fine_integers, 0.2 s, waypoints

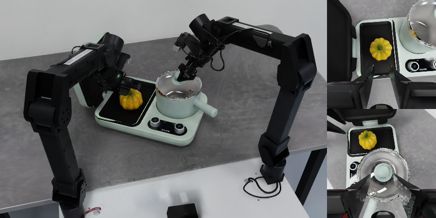R 327 -104 192, 31 42 -85, 79 -61 -2, 51. L 324 106 163, 37 -27 -89, -60 -80 -1, 32. Camera -630 192 963, 71 -17 -68, -23 -97 0
32718,-10351,19173,-25171,-12202,-7006,5108,32417,10611,16253,27693,-9237,6826,3212

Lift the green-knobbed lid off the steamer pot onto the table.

33476,-9752,18040,-25251,-12130,-7169,4790,32407,10626,16246,27705,-9231,6807,3179
